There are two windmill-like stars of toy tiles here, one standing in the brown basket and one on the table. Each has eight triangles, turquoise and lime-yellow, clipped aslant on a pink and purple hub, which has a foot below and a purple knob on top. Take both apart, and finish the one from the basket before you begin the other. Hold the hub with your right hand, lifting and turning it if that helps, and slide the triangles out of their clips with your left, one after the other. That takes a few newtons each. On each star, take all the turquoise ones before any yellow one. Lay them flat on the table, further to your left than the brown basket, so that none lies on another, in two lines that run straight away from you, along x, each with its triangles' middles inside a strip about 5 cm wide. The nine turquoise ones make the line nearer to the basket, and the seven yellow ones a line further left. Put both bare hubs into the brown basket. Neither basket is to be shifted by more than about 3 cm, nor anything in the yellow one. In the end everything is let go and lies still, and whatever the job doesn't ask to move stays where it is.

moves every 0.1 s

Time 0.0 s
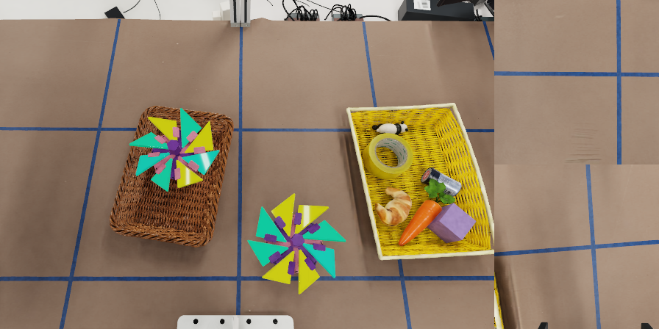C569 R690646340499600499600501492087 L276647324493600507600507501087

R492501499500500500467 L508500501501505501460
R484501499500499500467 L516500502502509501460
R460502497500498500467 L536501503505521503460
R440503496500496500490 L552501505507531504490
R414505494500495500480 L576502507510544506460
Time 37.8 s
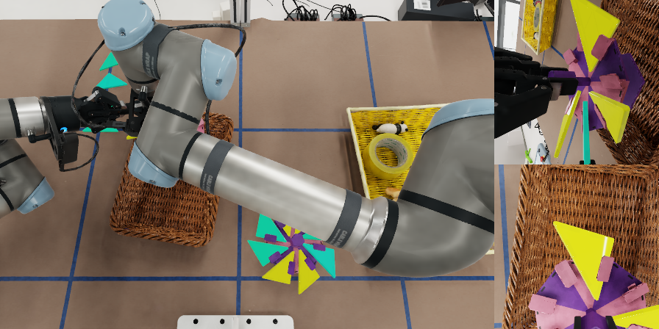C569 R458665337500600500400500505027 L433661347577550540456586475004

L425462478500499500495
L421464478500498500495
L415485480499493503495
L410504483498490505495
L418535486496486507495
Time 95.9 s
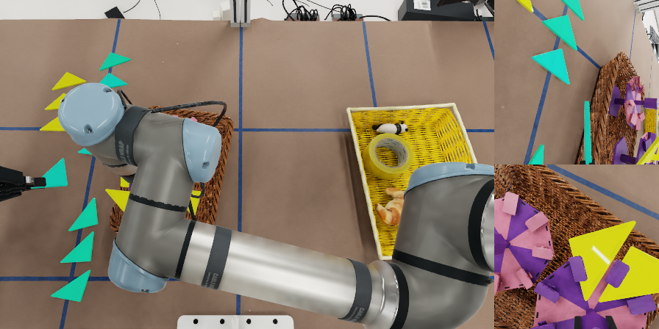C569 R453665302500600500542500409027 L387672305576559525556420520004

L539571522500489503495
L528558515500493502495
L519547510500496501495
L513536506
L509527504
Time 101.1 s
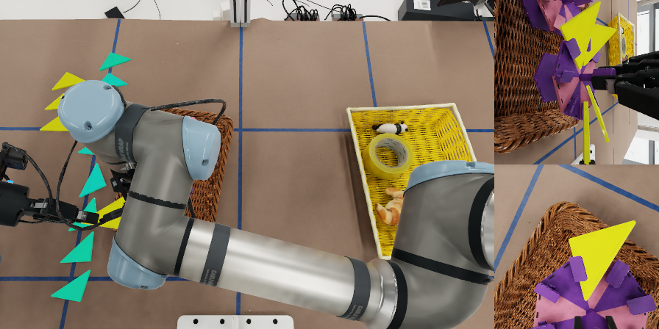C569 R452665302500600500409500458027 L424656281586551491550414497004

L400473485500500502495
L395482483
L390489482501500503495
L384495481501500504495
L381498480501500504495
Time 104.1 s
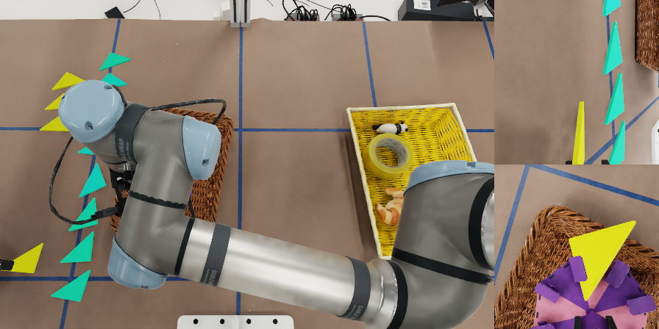C569 R453665302500600500403500476027 L364694261579561492561421493029

R500500500500562500490 L474477503
R500501500500556500490 L485471507
R500501500500547500490 L499467510500500499500
R501501500500532500490 L531462517499499498500
R501501500500520500490 L559459523499499496500
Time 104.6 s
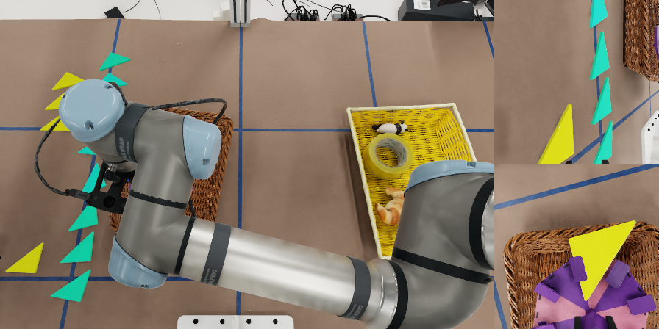C569 R452665302500600500404500528027 L363686264579561492560420493029

R501501500500511500490 L581456528499499495500
R501500500500505500490 L596454530499499495500
L604452532499499495500
L609451533499499495500
L610451533499499495500
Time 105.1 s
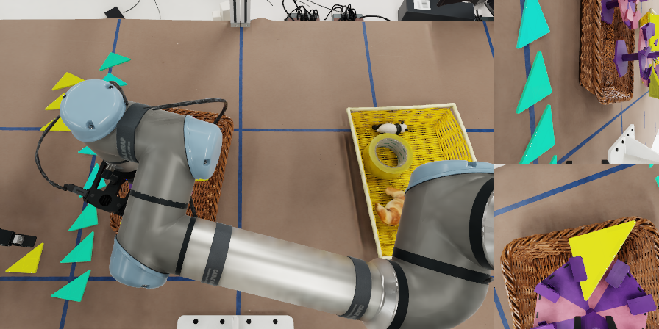C569 R453665302500600500406500534027 L390673273582556492556417494029

L611451533499499494500
L607457530499499495500
L603462527499499495500
L596479519499499496500
L589495513499499497500
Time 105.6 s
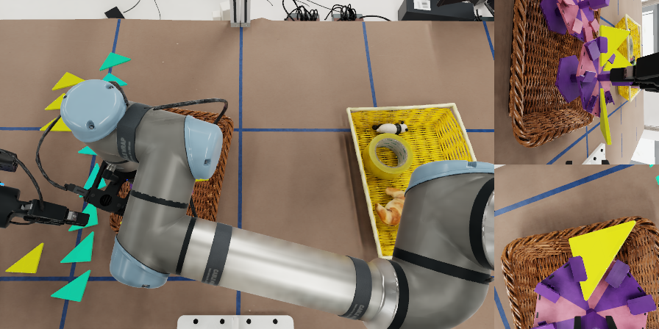C569 R453665302500600500406500534027 L422661282585552492552415495029

L575508506
L563516501
L546516499
L533515498
L520510499
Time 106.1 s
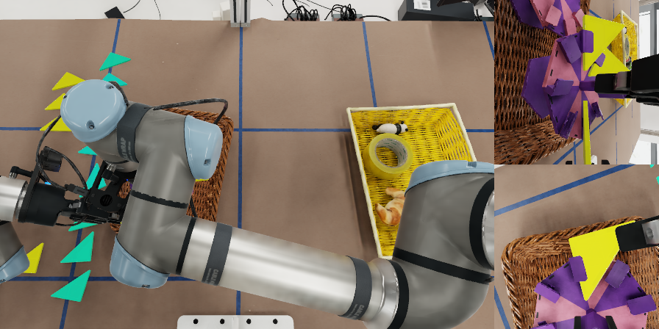C569 R453665302500600500406500534027 L440664283586551492551414496029

L511507499
L506504499
L502503500
L501502500
hold
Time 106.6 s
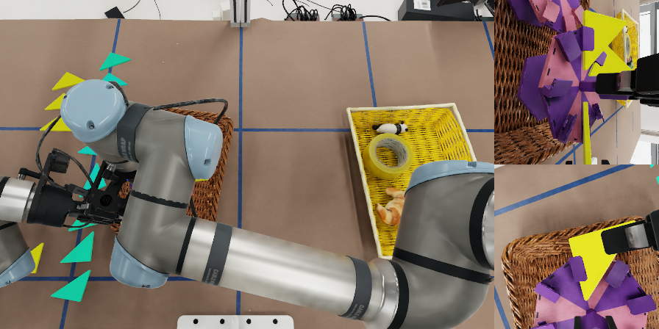C569 R453665302500600500406500534027 L442666283586551492551414496029

hold
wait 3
L500500500500500500470
L500500500500500500470
L500500500500500500470
hold
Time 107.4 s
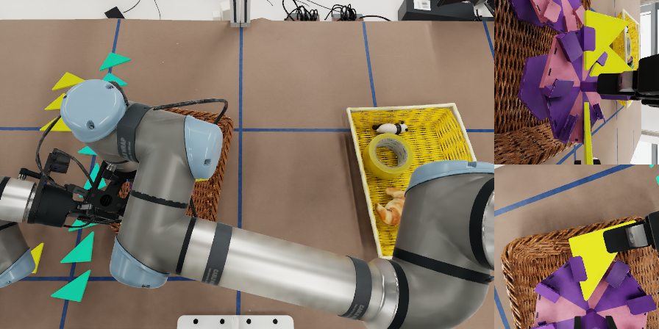C569 R453665302500600500406500534027 L442666283586551492551414496009

L499500500500500500486
L499499500500500500495
L494497500500500500495
L489494500500500500495
L474485499
L459476498
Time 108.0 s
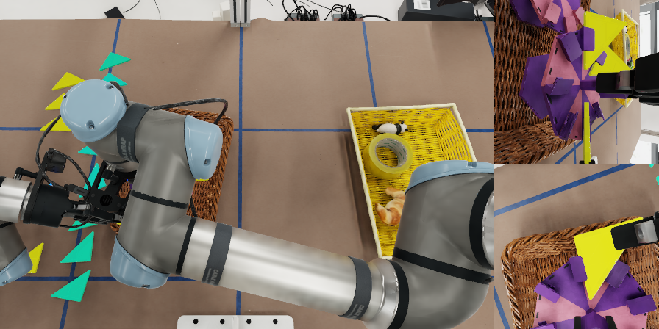C569 R453665302500600500406500534027 L441665283586551492551414496004

L442466496
L430458494
L423460493
L420464493500499501495
L416487494500495502495
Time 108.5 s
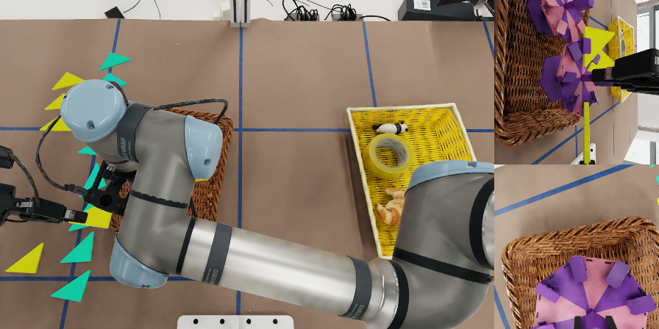C569 R453665302500600500406500534027 L419654281586551493551414496004

L412509496500492504495
L408534498500488505495
L405552500500486506495
L403564501500484507495
L402570501500483507495
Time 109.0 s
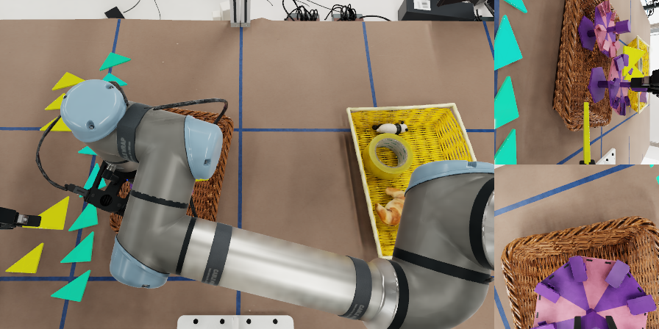C569 R453665302500600500406500534027 L392664281583555503555417503004

L405572501500484507495
L408572501500484507495
L427564501500487506495
L444556501500490504495
L466547501500494503495
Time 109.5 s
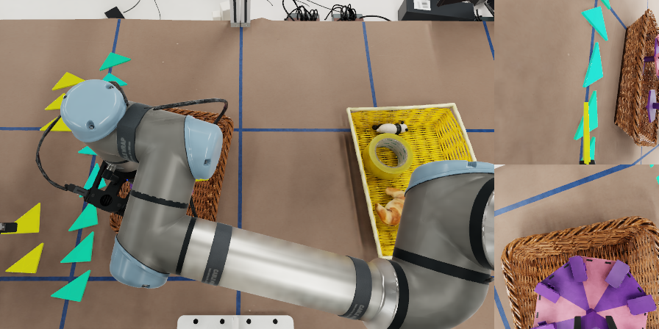C569 R453665302500600500406500534027 L368685281578561515560421511004

L484541501500496501495
L495532501
L500525501
L502516501
L502510501
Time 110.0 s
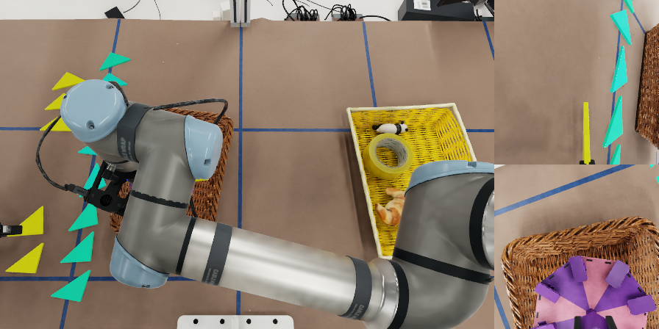C569 R453665302500600500406500534027 L365694281577561517560421513004

L502505501
L502502500
hold
hold
R500500500500506500490 L501500500500500500525
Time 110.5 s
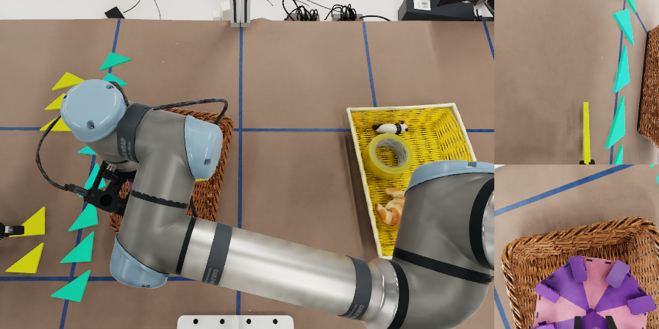C569 R453665302500600500406500534027 L365695281577561517560421513004

R500500500500512500490 L500499500500501500525
R500500500500529500490 L496496500500501500525
R500500500500544500490 L491492498500501500525
R500500500500557500490 L482484497500500500512
R500500500500565500490 L474477495
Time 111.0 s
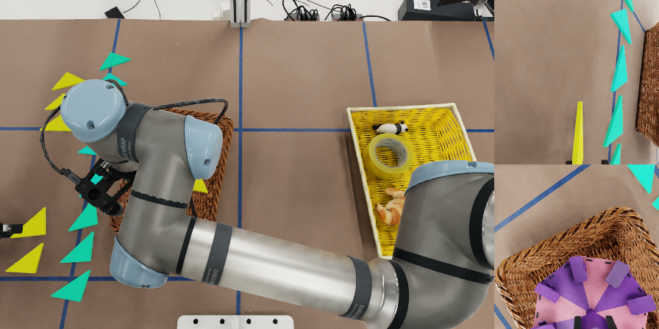C569 R453665302500600500422500563027 L364693281577561516560421512029

R500500500500569500490 L486470495500501500500
R500500500500571500490 L500465496500503499500
R501501501500573500490 L531461498500506497500
R501501501500576500490 L557459501500508496500
R502502501500576500490 L577457502500510495500
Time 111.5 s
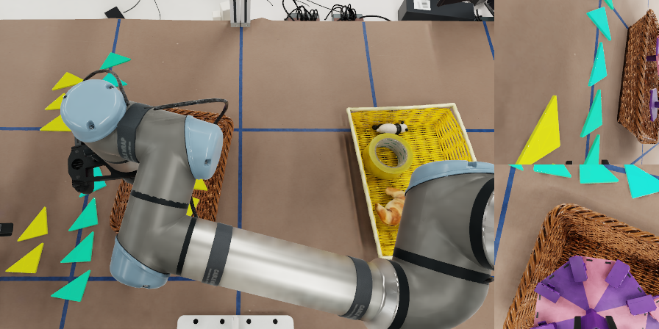C569 R452665302500600500477500597027 L366684280579560514559420510029

R502501500500575500490 L589456503500511495500
R502501500500574500490 L596456504500512495500
R502501500500573500490 L601455505500512495500
R502501500500573500490 L602455505500512495500
R502502499500572500490 L603455504500512494500
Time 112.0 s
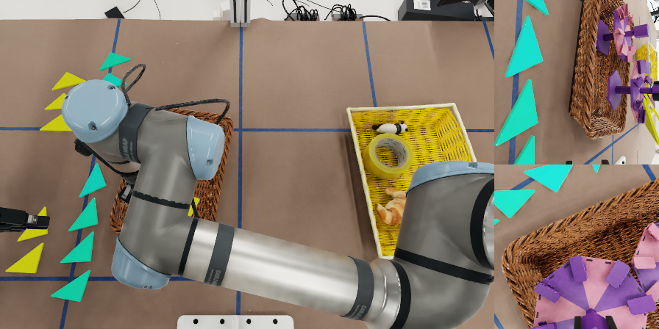C569 R452665303500600500559500581027 L397670282583555503555417503029

R501502499500561500490 L602458504500512494500
R501502498500549500490 L601461503499512495500
R501502498499532500490 L596476501499510496500
R501502498499519499490 L590491499499507497500
R501502498499510499490 L577505497500505498500
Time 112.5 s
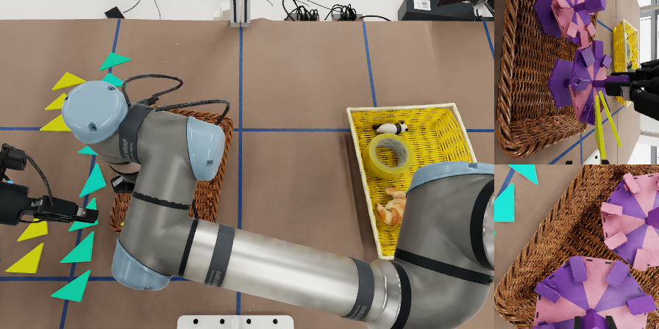C569 R452665303500600500589500545027 L426661283586551493551414497029

R501502498500505499490 L566515496
L549516496
L535516497
L521512498
L512508499
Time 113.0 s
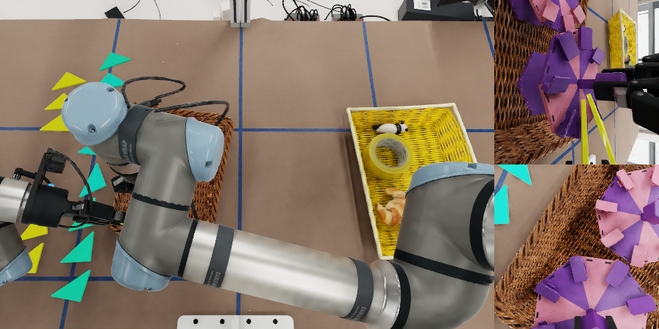C569 R453665302501600500591499542027 L441665282586550492550413496029

L506505500
L502503500
L501502500
hold
hold
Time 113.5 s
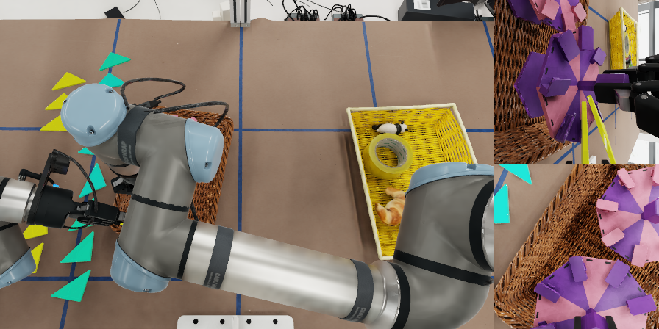C569 R453665302501600500591499542027 L442666282586550492550413496029

hold
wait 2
L499500500500500500470
L499500500500500500470
L498501500500500500470
L498502500
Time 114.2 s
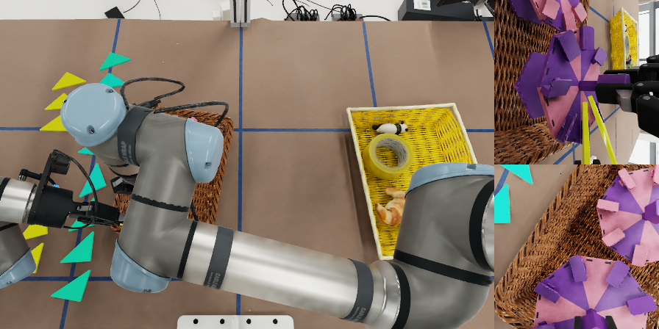C569 R453665302501600500591499542027 L442666282586550492550413496009

L498501500500500500486
L497501500500500500495
L493498500500500500495
L488495501500500500495
L473486500
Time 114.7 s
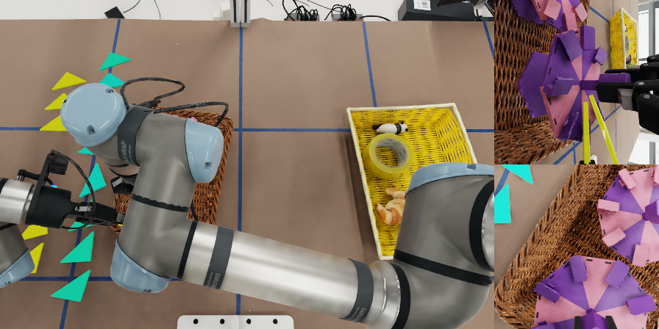C569 R452665302501600500591499542027 L441666282586550492550413496004

L460478499
L443467496
L431459494
L422460497500498500495
L417463500500497501495
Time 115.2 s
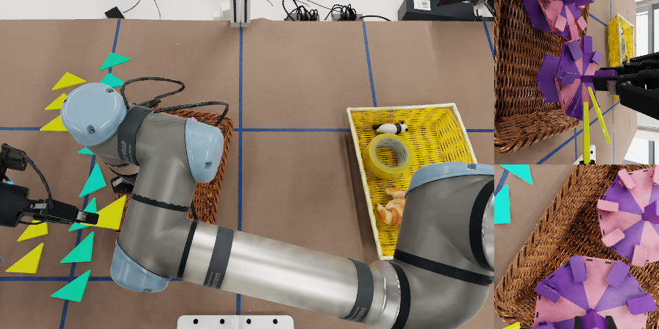C569 R453665302501600500591499542027 L423657281586550492550413496004

L415482516500493502495
L414501530499489503495
L413520545499486504495
L412535556499483505495
L414544564499481505495
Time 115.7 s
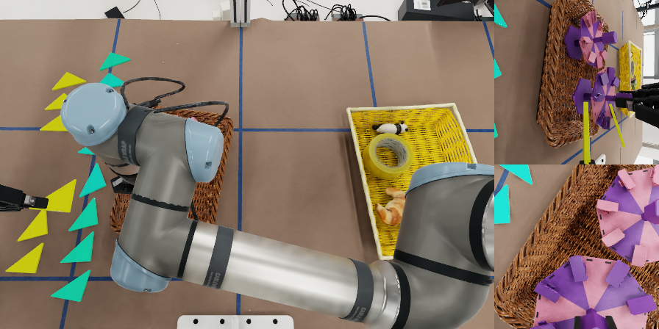C569 R453665302501600500591499542027 L397658291585553502553415503004

L417549569500479505495
L424554575500477506495
L430558580500476506495
L438559579500476506495
L445558578500477506495
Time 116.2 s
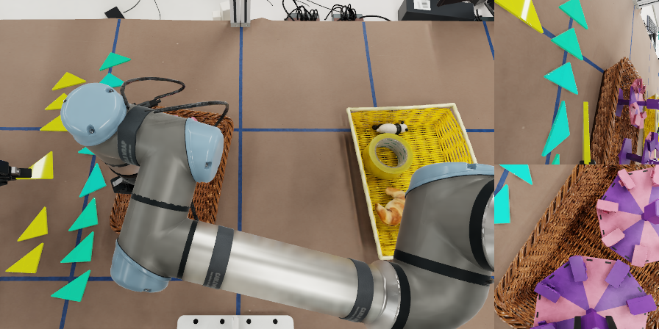C569 R453665302501600500591499542027 L375675313579558521556419516004

L457554565500481505495
L468550553500485504495
L482544536500490503495
L493539524500494501495
L500532513500497501495
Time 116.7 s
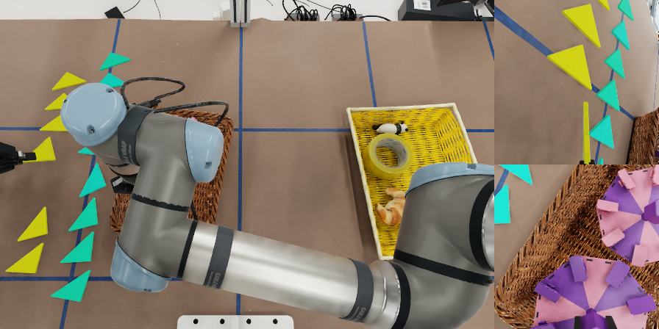C569 R453665302501600500591499542027 L365690327572562532556421524004

L503525507
L504516504
L503509502
L503505502
L503502501
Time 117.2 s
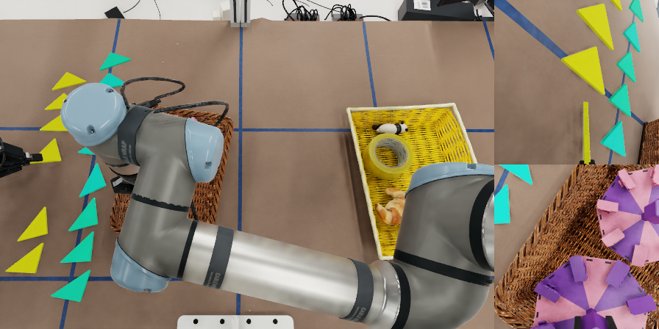C569 R453665302501600500591499542027 L366695329572562532557421525004

L502501501
L502500501
hold
hold
R500500500500506500490 L500499500500500500525
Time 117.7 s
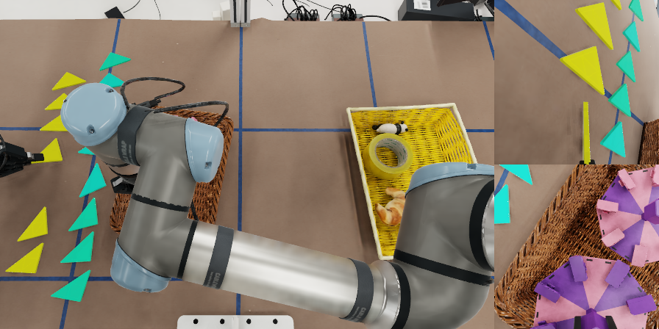C569 R453665302501600500591499542027 L366695329572562532557421525004

R500500500500512500490 L499499499500500500525
R500500500500527500490 L495496498500500500525
R500500500500540500490 L491492496500500500525
R500500500500553500490 L482485491500500500512
R500500500500562500490 L475477488
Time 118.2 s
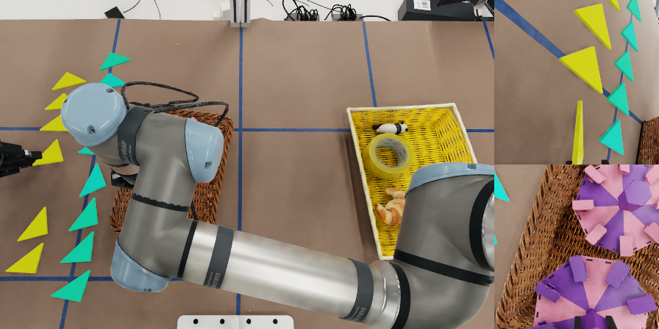C569 R453665302501600500598499519027 L366694328572562532556421525029

R500499499500556501490 L488470479500503499500
R499499499500547501490 L502466471500506498500
R499499499500532501490 L532462461500510497500
R499499499500519500490 L556459453500514496500
R499499499500510500490 L576458446500517495500
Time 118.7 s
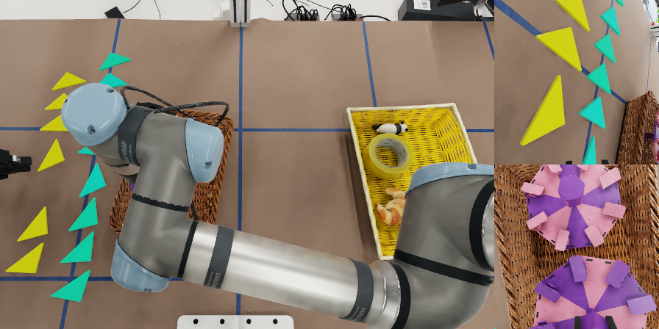C569 R453665303500600500595500470027 L367684321575560528556420521029

R499499499500505500490 L588457441500519495500
L597455438500521494500
L602453435500522494500
L603453435500522494500
L602454435501522494500
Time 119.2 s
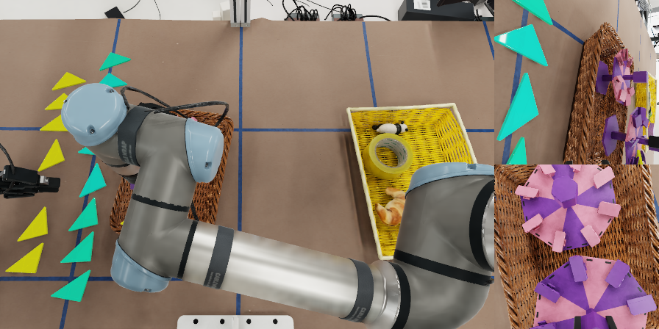C569 R453665302501600500594500466027 L398670301583555510554416508029

L600459438501521495500
L598463441501519495500
L591480452500515496500
L586495463500511497500
L573507475500507498500
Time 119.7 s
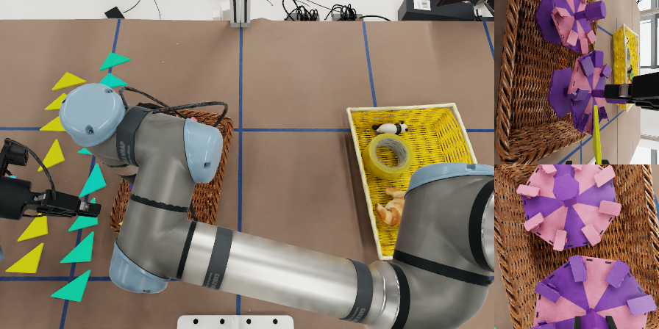C569 R452665302500600500594500466027 L425661286586551495551414498029

L562515484500504499500
L546516490
L533514494
L520511497
L512507498
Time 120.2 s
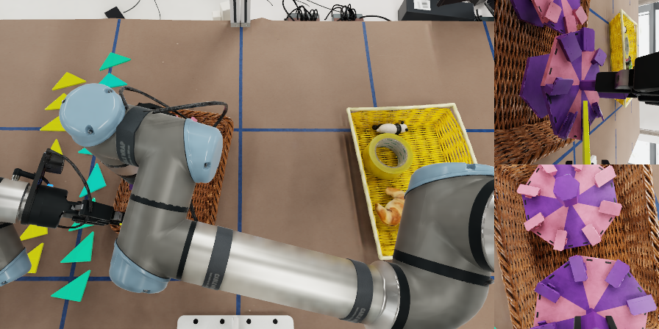C569 R452665302500600500594500466027 L440665282586550492550413496029

L506504499
L503503500
L501502500
hold
hold
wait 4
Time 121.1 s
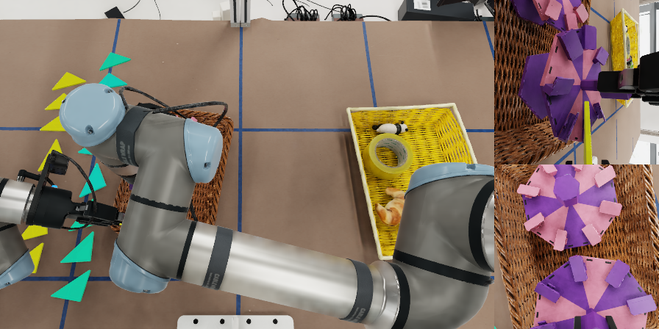C569 R452665302500600500594500466027 L442666282586550492550414496029

L500500500500500500470
L500500500500500500470
L500500500500500500470
hold
L499500500500500500486
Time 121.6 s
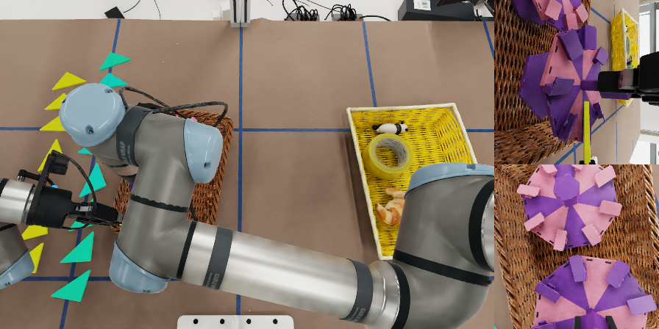C569 R452665302500600500594500466027 L442666282586550492550414496004

L498500500500500500495
L494497500500500500495
L489494501500500500495
L473486499
L459477498
L442467496
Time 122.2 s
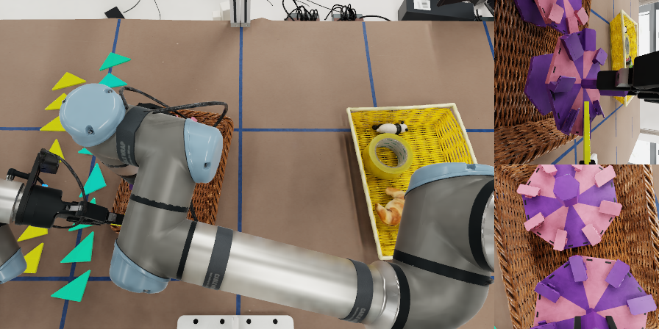C569 R452665302500600500594500466027 L438664282586550492550414496004

L430459494
R501502500500496500490 L419458495
R501503500500493500490 L413459496500498500495
R501509501500482500490 L404473504500495501495
R500514501500473500490 L397487511500492503495
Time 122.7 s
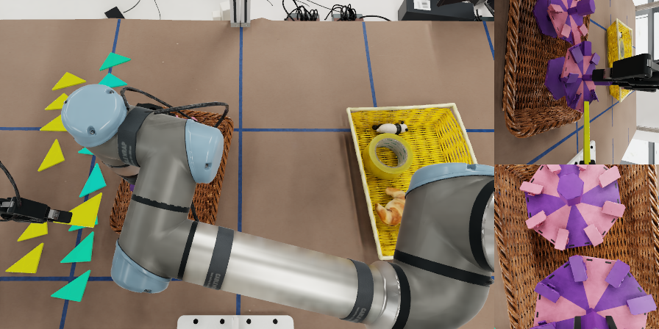C569 R453666302500600500595500470027 L415653281586550493550414497004

R500518501500471500490 L390501518500490504495
R500521501500473500490 L385512524500488505495
R500521500500480500490 L386521528500486505495
R500521499499487500490 L388527530499485505495
R500518499499493500490 L409545535499483506495
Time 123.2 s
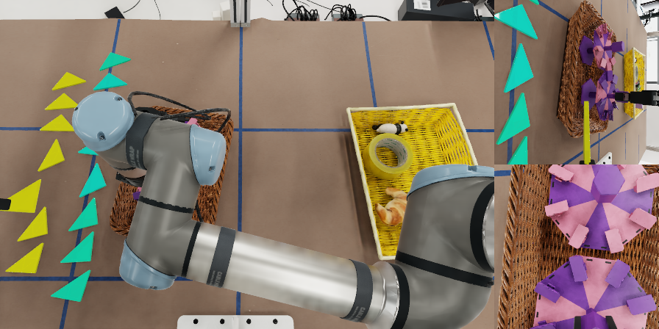C569 R453671303500600500600500496027 L379656289584555504555416504004

R499515498499496500490 L428561538499481506495
R499511498 L453575541500480506495
R499507498 L471585542500480506495
R499505498 L485582535500484506495
R499503498 L494576529500487505495
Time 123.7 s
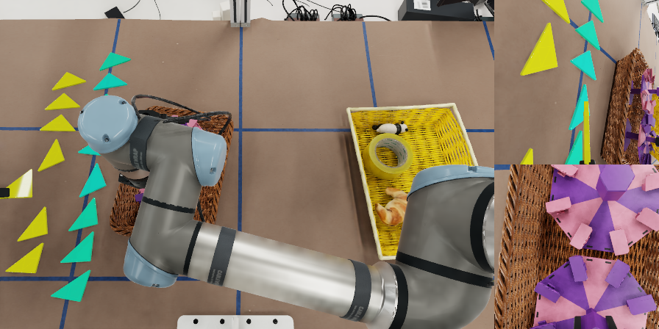C569 R453674303500600500600500498027 L365676299578559519557419515004

R499502498 L500563520500491503495
R499501498 L504552513500495502495
L505538507500497501495
L505528504
L504518502
